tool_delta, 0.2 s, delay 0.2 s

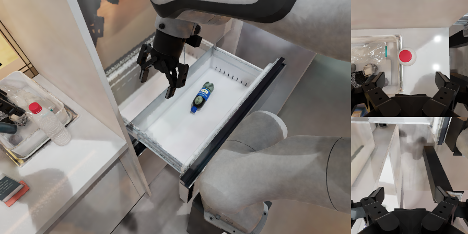R -61 494 411, -31 87 -39, 78 0 -62, 85. L -459 517 378, 13 97 20, 77 2 -63, 85. Camera 1098, -1 84 54, 100 1 0

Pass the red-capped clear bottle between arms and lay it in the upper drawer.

R500500500500500500500 L511496506498502498500
